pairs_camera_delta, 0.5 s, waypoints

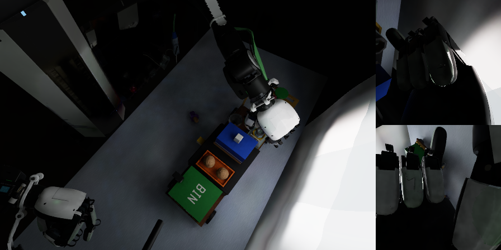R -285 282 497, 3 70 72, -99 9 -4, 46, tips 39 103 69, 40 33 75, 23 74 8, 39 72 -5, 53 72 -17. L 230 23 634, -23 62 75, 73 62 -29, 46, tips 29 -108 73, 30 -37 76, 20 -74 9, 32 -73 -5, 47 -73 -20. Camera 717, 0 -41 -91

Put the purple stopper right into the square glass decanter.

R: position x=+0 y=+0 z=+0 grip=+4 thumb thumb_x=+0 thumb_y=+0 thumb_z=+0 index index_x=+0 index_y=+1 index_z=+0 middle middle_x=+0 middle_y=+0 middle_z=+0 ring ring_x=+0 ring_y=+0 ring_z=+0 | L: position x=-4 y=-20 z=-40 rotation rx=+0.3 ry=+3.6 rz=+2.2 grip=+6 thumb thumb_x=+0 thumb_y=+0 thumb_z=+0 index index_x=+0 index_y=-1 index_z=+0
